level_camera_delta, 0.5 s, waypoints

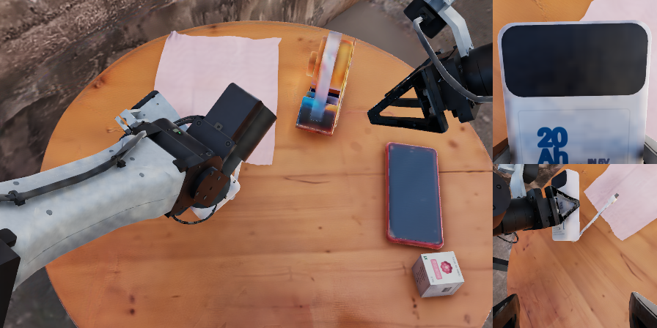R 192 481 425, -78 62 10, 47 46 75, 74. L -39 638 446, -15 75 64, 73 -36 59, 69. Camera 707, 6 82 57, 100 -7 0

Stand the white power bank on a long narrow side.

R465511517505484525499 L526454503525485481458
